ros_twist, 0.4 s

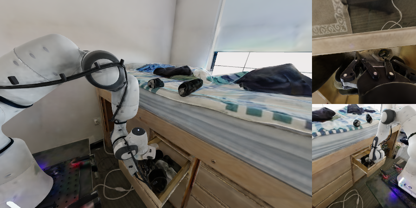R 467 -12 -567, 8 2 -100, -10 100 1, 54. Camera 253 -428 120, 52 76 -39, 84 -54 6

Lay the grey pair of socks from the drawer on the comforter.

twist: {linear: {x: 0.001, y: 0.000, z: 0.192}, angular: {x: 0.00, y: -0.01, z: 0.00}}
gripper: {position: 0.014}
